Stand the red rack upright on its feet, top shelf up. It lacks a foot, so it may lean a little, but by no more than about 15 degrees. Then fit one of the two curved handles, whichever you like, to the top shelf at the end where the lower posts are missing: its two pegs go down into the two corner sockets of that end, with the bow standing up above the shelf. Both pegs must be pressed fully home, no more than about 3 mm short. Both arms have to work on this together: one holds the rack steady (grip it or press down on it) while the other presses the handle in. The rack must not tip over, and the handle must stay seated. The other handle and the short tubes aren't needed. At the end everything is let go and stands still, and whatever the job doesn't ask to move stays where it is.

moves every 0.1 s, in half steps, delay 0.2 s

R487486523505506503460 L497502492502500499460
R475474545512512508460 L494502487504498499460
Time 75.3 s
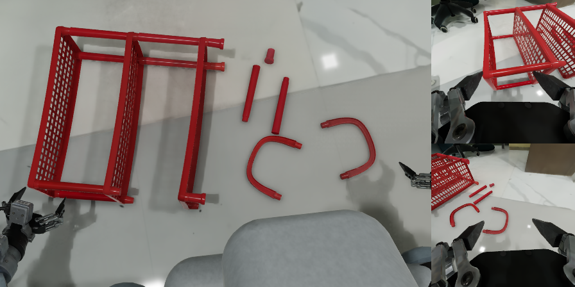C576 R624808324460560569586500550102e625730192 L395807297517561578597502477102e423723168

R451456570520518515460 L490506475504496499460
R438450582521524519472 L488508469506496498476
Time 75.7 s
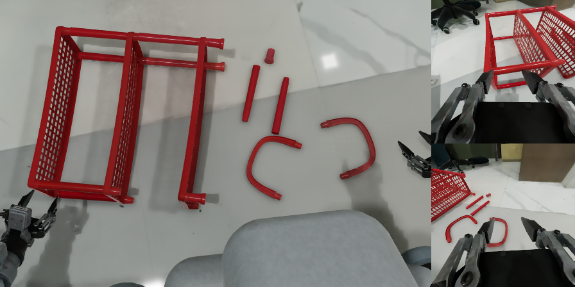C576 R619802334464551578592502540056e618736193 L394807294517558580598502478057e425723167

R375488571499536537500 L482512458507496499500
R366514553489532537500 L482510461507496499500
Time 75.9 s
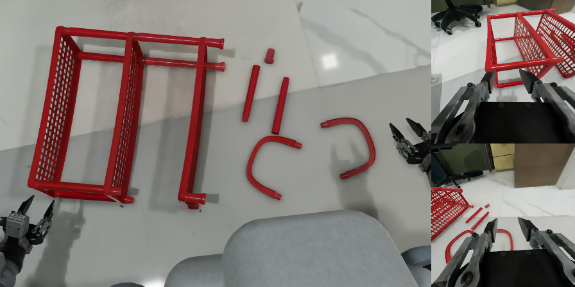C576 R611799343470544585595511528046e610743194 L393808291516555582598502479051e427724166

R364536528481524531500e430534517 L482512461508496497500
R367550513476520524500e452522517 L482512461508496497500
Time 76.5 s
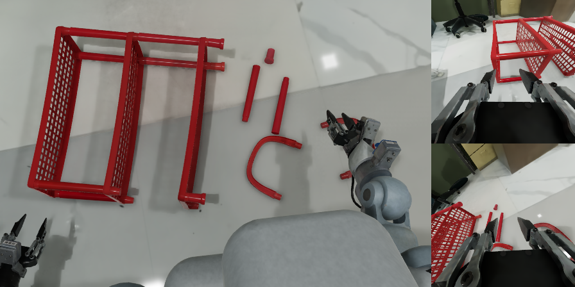C576 R575813349482557580592538494045e584755199 L388810280514545588599502483051e432726165

R377570464469506499500e492514529 L484534518513494494500
R380570458468502492500 L486532521512494496500
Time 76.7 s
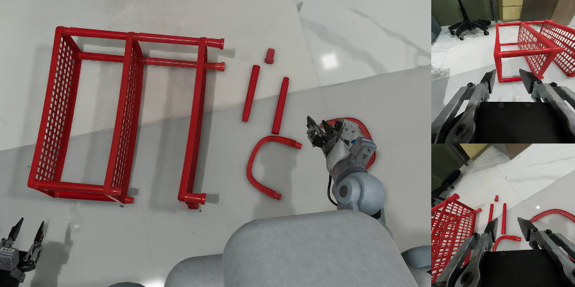C576 R563820347484565574591539485045e577757201 L386813279513540591599502485051e433730167

R378568452466504486500 L485530527510494497500
R378566449466506483500e498528575 L488530527510494497500
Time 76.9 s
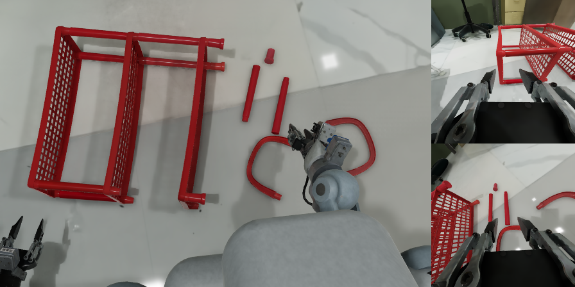C576 R552827342488574567591535478045e576759204 L384816281512535593599501487051e433735171

R388554451470506478500e501530591 L490526523510496497500e511548550
R405548450472506471500 L491524520509496495500e513544548
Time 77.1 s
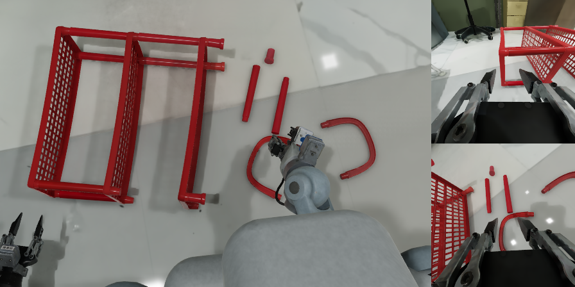C576 R541834337495582557592526470045e574761210 L383819284510531594599500489051e433739175

R426530464480506475500 L488516517508496497500
R443520473485506481500e495514593 L490510513506498501500
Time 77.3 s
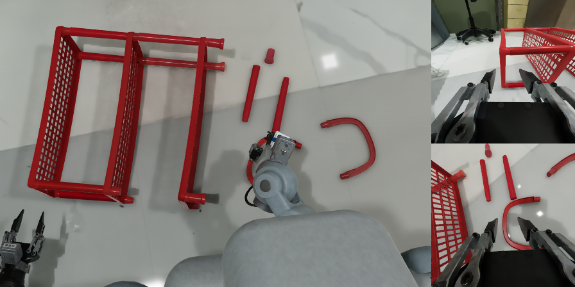C576 R532840331505588547592514464045e574764219 L382822286510528595599499490051e434743180

R474510490493502491500e504508560 L497508505
R492502503 L500504503
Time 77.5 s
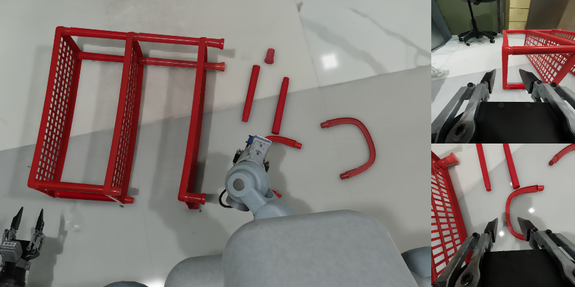C576 R525843327513591540592504460045e572766228 L381823288509525596600499491051e434746183

hold
hold
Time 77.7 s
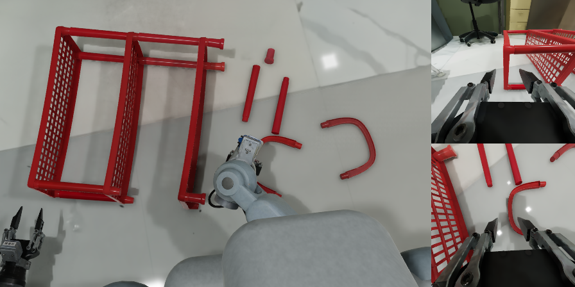C576 R523843326516591538592501460045e572766233 L381824288508525597600500492051e434746184

hold
R513528507499498498489 L505508542500500500489
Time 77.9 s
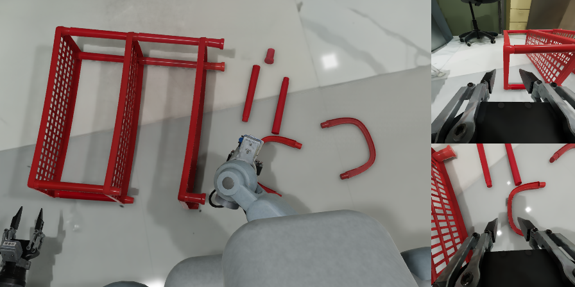C576 R523843327516591538592501460045e573766233 L381824288508525597600499492051e434746184

R528556516499496498488 L506518582499500498489
R532570521500498497492e538502544 L508516601502500499492
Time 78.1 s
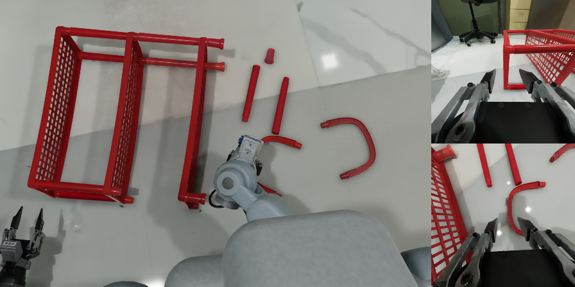C576 R523844327515591538592501461044e573766234 L381824289508525596600500492049e434747185

R524568524e531500555 L505516593
R510546523 L504514563
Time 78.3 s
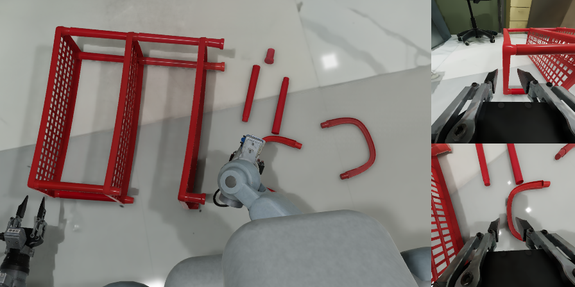C576 R526850328515591538592501462035e575767236 L382826298508526596600499492041e433749190

R506528513 L501508540e507518535
R502514506e513498523 L500506516e509512518
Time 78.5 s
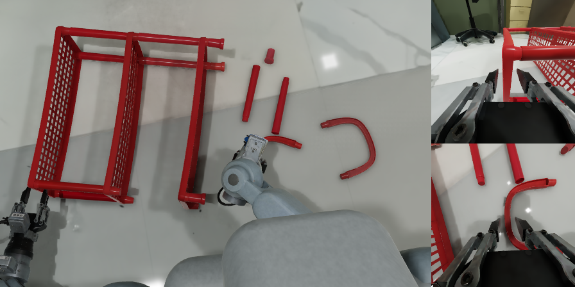C576 R528857331516591539592500462034e578767241 L383828306508525596600499491040e433752195

R498504501e514498517 L498500507
R501498504
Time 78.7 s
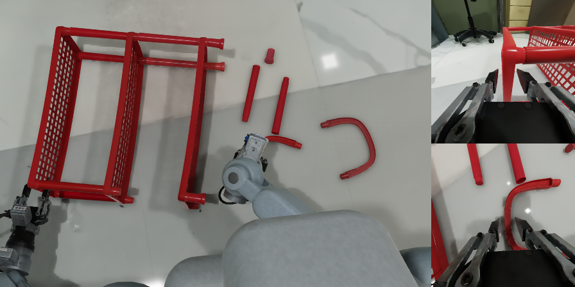C576 R528859332516591538592500462034e579767243 L383829310509525596600499491040e433753198

hold
hold
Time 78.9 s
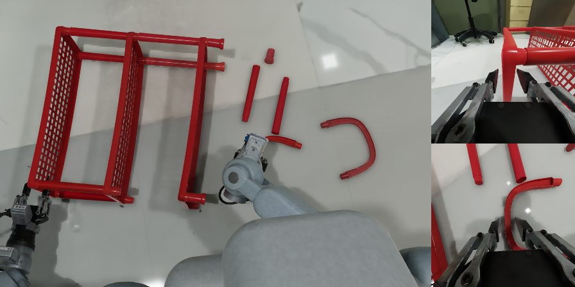C576 R528859332516591539592500462034e580766245 L383829310508525596600499491040e434754198

hold
R500500500500500500465 L500500500500500500460
R500500500500500500465 L500500500500500500460
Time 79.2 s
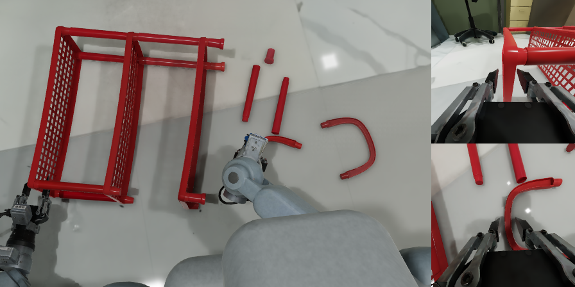C576 R528859332516591539593500462034e580766245 L383829310508525596600499492040e434754199

R500500500500500500478 L500500500500500500472
R500500500500500500486 L500500500500500500482
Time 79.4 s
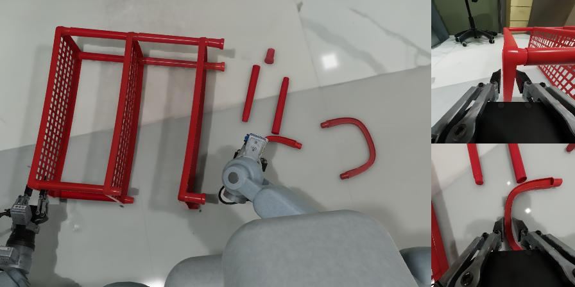C576 R528859332516591539593500462018e580766245 L383829310508525596600499492023e434754199

R500500500500500500486 L500500500500500500482
R500500500500500500486 L500500500500500500482
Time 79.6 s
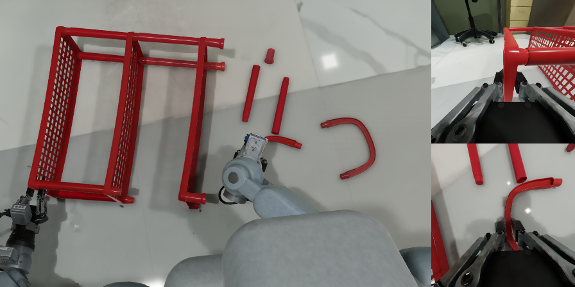C576 R528859332516591539593500462014e580766245 L383829310508525596600499492018e434754199

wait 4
R498470501
R497440500500500503490
R481404502501496512490
R473384501501492517490e542496498
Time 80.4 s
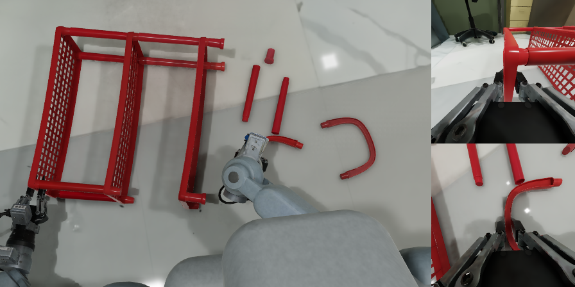C576 R528856332516591538593499462014e581766244 L383829310508525596600499492018e434754199

R453368502500486526490e548494506
R440358504502480532490
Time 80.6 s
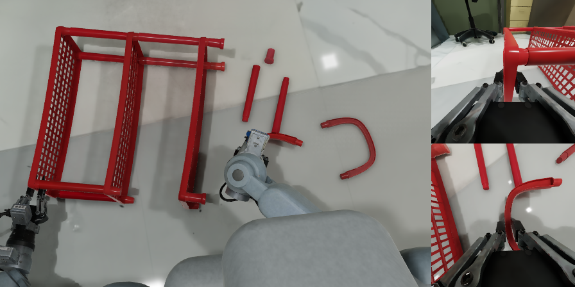C576 R526846331512592537593503464014e583766243 L383829310508525596600499492018e434754199

R438354508504480535490 L503492500
R446354509505482532490 L503486500500500503490e517504489
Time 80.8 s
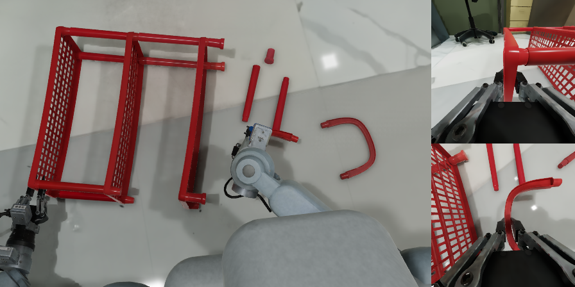C576 R521834330500593537595512470014e588765244 L383829310508525596600499492018e434754198

R449356510508482529490e539488540 L508464501498500507490e525498467
R448354515511484530490e545484556 L511444501499500511490
